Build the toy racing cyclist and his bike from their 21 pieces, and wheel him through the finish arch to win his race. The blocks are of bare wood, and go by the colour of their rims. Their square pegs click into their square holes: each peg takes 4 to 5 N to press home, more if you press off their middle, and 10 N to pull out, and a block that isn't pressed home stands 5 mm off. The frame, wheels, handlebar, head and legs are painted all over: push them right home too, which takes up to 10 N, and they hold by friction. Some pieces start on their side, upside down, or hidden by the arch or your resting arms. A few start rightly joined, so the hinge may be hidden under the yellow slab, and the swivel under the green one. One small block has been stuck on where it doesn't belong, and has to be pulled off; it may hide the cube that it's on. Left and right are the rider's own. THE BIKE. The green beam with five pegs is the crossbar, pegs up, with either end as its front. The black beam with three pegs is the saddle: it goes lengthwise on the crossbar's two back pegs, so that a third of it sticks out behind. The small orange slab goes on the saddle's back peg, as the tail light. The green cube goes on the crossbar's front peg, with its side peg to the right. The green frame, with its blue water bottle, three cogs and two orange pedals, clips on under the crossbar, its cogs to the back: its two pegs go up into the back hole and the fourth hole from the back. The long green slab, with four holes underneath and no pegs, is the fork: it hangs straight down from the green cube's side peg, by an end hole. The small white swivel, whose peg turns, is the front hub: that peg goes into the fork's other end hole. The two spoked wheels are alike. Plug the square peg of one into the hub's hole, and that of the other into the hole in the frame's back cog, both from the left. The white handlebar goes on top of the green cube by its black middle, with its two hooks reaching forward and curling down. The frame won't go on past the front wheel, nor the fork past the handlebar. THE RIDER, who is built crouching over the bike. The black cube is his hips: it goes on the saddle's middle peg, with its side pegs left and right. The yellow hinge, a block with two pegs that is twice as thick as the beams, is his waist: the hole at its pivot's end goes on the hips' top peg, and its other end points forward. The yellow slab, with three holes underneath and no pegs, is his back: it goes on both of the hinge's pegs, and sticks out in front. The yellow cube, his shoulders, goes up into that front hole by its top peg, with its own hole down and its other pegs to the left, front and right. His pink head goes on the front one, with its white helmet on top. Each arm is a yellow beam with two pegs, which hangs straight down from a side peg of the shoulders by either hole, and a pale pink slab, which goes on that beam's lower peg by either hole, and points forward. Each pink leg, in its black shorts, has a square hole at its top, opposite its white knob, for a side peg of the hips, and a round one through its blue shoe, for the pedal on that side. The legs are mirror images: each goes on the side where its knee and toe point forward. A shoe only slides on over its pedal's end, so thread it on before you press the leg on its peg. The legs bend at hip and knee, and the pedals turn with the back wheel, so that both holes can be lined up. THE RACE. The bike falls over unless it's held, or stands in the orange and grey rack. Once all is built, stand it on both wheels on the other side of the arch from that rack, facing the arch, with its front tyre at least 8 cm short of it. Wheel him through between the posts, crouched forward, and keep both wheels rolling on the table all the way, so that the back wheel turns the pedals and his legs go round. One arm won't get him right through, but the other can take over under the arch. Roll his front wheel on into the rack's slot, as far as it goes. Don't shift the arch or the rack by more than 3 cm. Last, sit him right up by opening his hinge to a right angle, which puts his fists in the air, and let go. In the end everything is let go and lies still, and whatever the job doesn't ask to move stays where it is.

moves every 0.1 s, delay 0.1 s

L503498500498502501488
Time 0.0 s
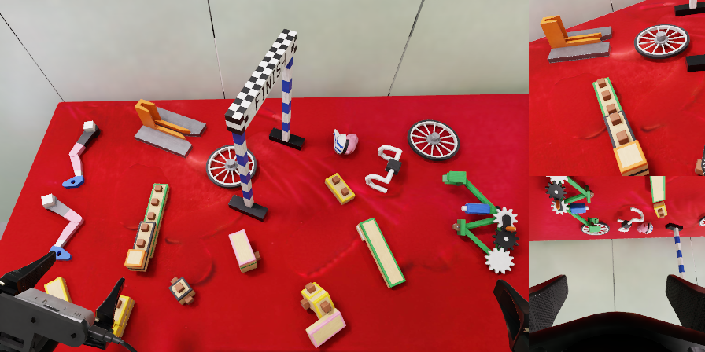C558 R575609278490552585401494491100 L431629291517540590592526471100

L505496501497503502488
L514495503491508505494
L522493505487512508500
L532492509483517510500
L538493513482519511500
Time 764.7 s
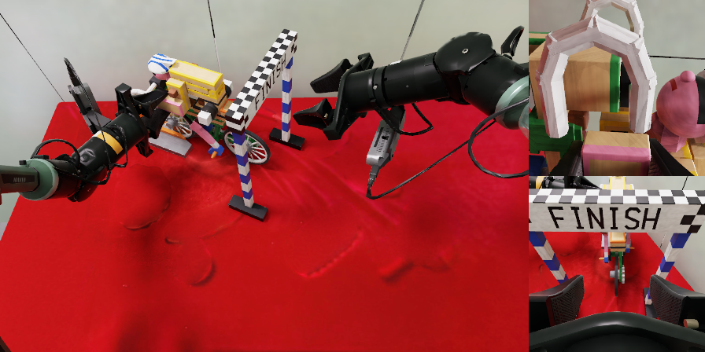C558 R512612353426556537543497590067 L445630376555515582508401512032

L486500507
L487499506
L489500505
L492500504
L494500503
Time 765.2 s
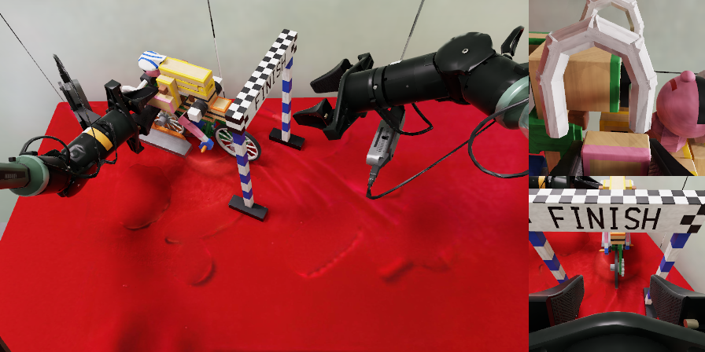C558 R512612353426556537543497590067 L441630378555515582508401512032

L496500502
L496500501
L496500501
L496500502
L496499502
L496500501
L496500501
L496499501
L496500501
L496500501
L496500501
L496500501
L496499501
L496500501
L497500501
L497500501
L497500501
L497500501
L497500501
L497500501
L497500501
L497500501
L498500501
hold
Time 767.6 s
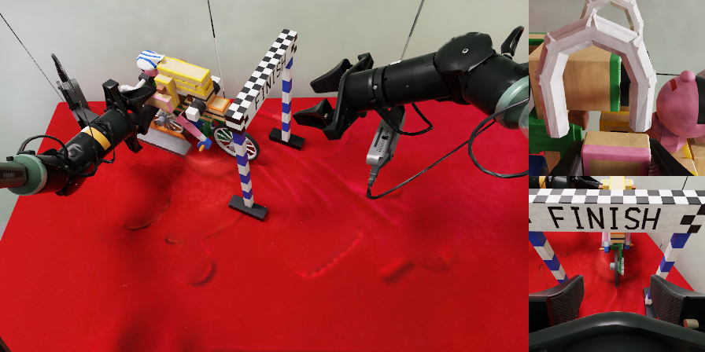C558 R512612353426556537543497590067 L440630379555515582508401512032

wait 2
L499499501501500502500
L499498501
L498496501502500504500
L498494501503500506500
L498490501505500509500
L498487501507500511500
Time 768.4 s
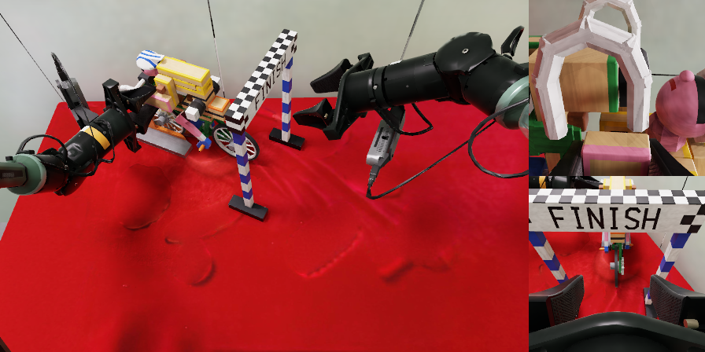C558 R512612353426556537543497590067 L440630379555515582511401511032

L498483501509500513500
L499481501510501515500
L500478501512501516500
L501477501513502517500
L502475500514502518500
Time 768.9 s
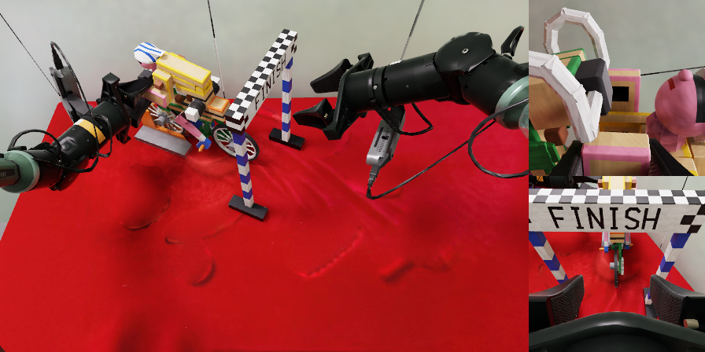C558 R512612353426556537543497590067 L439624379552516584530405500032

L504474499514502518500
L506474498514503518500
L507473498514503518500
L509473498514503519500
L510473497514503519500
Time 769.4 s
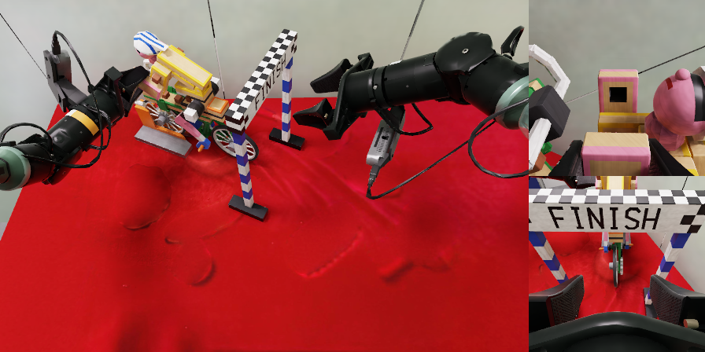C558 R512612353426556537543497590067 L438618379550515585549414487032

L512473496513503519500
L513474495513503519500
L513474495512503520500
L514474495512503520500
L516475494512503520500
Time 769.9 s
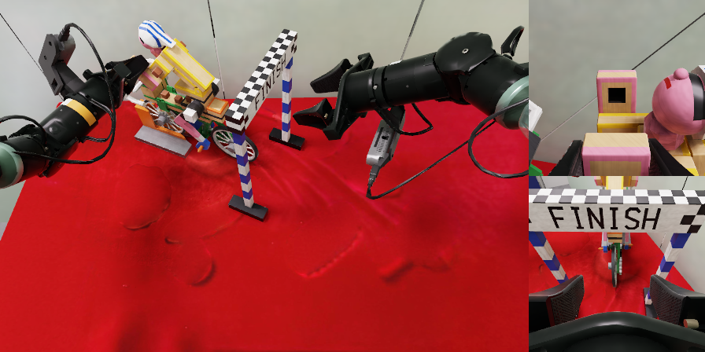C558 R512612353426556537543497590067 L440610378547516587568431476032

L516476493512502520500
L517477493512502520500
L517478493512502520500
L518480492511502520500
L519480491511501520500
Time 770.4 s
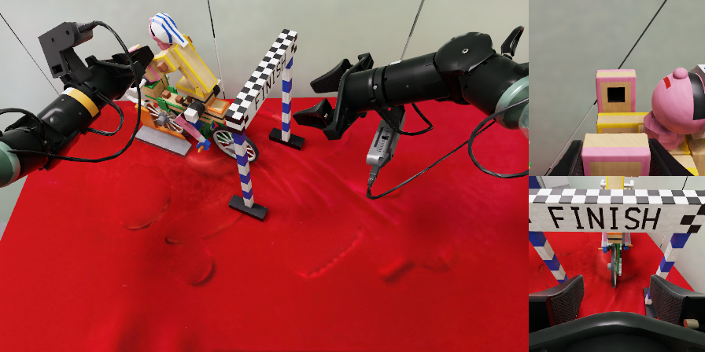C558 R512612353426556537543497590067 L444603377544517588583454468032

L520482491511501519500
L520483491511501519500
L520485490510502518500
L519487489509502517500
L518489490508502515500
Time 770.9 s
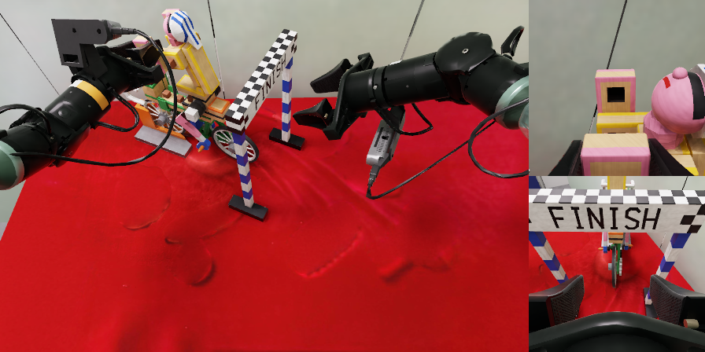C558 R512612353426556537543497590067 L450597375540517590591482463032

L517491490507502514500
L515493491506501511500
L514494491505501509500
L511495492504502506500
L510496493503502505500
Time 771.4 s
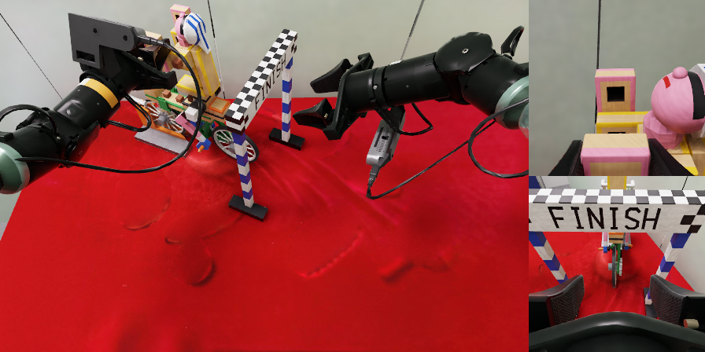C558 R512612353426556537543497590067 L454595373537517591593499463032

L508497494502502503500
L507498495502502502500
L507498495
L507498495
L507498495
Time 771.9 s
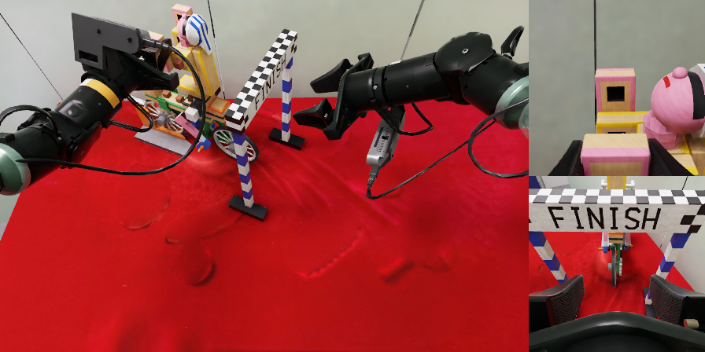C558 R512612353426556537543497590067 L454594372537516591593502462032

L507498495
L507498495
L506498496
L505498497
L504499498
